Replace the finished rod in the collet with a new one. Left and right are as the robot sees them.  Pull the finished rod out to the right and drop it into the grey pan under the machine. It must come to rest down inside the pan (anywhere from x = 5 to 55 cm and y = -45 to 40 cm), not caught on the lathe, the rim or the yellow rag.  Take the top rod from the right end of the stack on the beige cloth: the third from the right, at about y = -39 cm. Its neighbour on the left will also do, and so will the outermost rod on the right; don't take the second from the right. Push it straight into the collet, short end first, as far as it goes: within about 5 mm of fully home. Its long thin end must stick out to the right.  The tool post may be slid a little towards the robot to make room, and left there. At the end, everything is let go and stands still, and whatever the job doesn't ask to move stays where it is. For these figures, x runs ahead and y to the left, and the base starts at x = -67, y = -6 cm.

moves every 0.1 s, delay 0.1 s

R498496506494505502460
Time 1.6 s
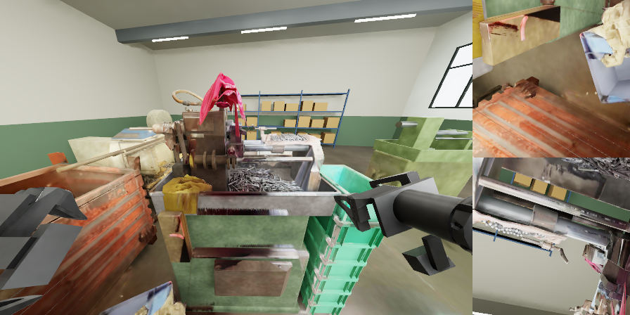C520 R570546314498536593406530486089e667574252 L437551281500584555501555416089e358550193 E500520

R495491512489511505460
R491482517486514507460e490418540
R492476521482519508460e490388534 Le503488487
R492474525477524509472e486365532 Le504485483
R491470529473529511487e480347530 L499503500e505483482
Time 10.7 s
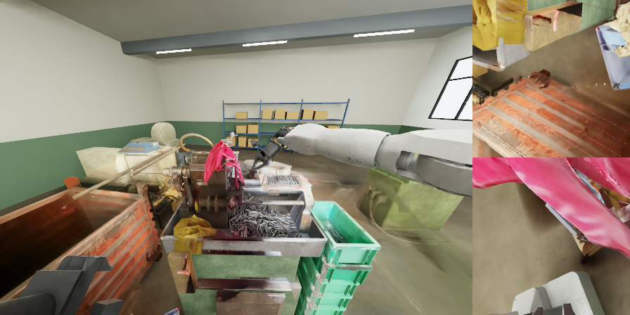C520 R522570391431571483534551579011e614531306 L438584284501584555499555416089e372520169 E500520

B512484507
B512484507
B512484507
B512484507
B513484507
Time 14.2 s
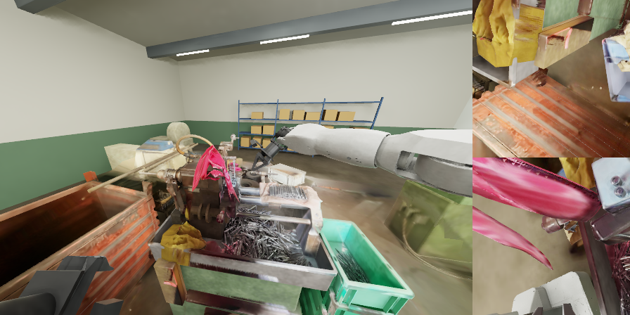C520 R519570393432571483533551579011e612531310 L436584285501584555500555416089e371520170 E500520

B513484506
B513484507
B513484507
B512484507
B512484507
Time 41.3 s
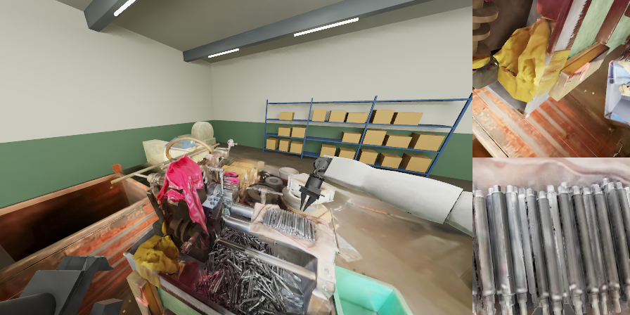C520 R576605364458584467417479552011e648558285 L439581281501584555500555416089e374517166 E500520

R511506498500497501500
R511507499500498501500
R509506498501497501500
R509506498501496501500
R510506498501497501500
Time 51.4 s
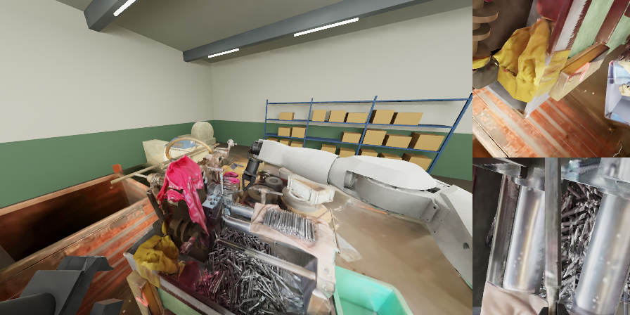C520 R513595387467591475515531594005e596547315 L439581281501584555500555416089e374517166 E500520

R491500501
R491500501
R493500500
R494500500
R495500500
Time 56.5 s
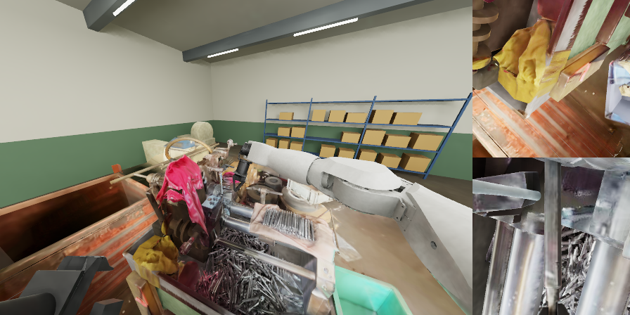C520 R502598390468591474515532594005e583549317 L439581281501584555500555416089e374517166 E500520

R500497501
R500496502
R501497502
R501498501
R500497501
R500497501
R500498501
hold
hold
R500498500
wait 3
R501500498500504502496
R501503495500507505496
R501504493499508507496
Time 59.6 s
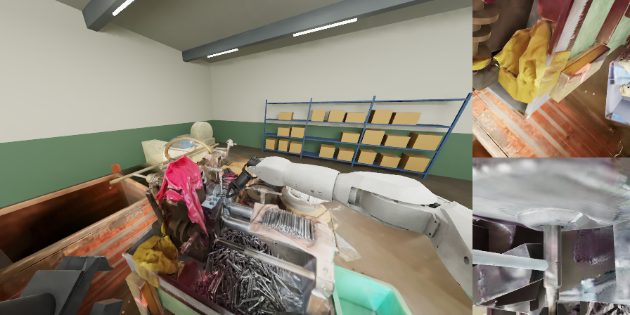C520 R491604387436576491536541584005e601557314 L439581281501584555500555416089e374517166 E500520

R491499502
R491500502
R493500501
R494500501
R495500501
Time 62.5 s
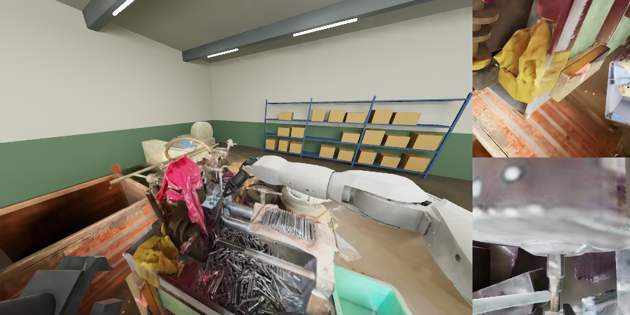C520 R489603387435575490534541584011e599556314 L439581281501584555500555416089e374517166 E500520

R537456508503505508500
R539454511504506508500
R528472509503504505500
R513490505e510491496
R502500502e501493500
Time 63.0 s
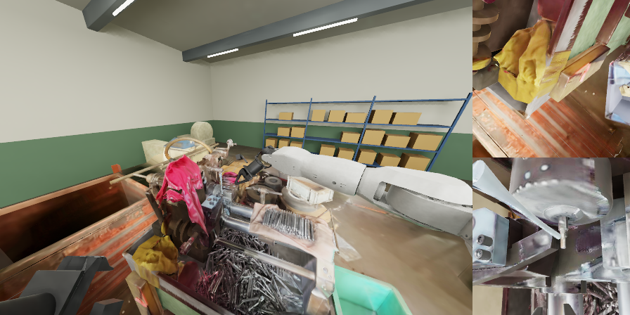C520 R503585389426567496535542584011e613553309 L439581281501584555500555416089e374517166 E500520

R498501499
R499499501
R500498503
R500498502
hold
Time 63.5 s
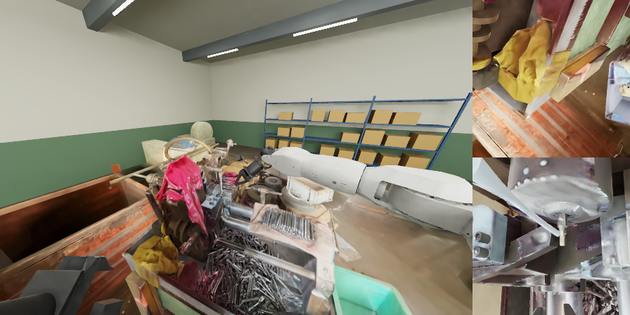C520 R502586389427568496534543584011e613552309 L439581281501584555500555416089e374517166 E500520

hold
hold
hold
hold
hold
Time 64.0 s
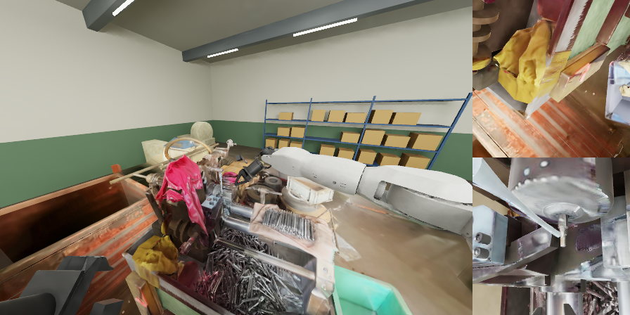C520 R502586389427568496534542584011e613552309 L439581281501584555500555416089e374517166 E500520

hold
hold
hold
hold
hold
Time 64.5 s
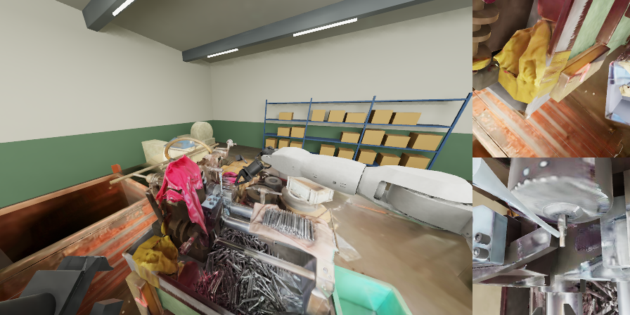C520 R502587389427568496534542584011e613552309 L439581281501584555500555416089e374517166 E500520

done
